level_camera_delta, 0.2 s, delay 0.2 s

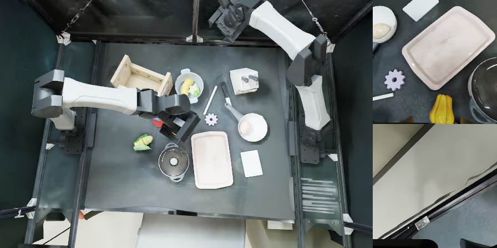R 122 854 580, -10 89 44, 75 36 -56, 72. L -26 887 196, 51 82 -27, -58 9 -81, 72. Camera 983, 0 97 23, 100 0 0

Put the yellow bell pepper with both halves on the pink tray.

R500500500500500500499 L494509496498501502501
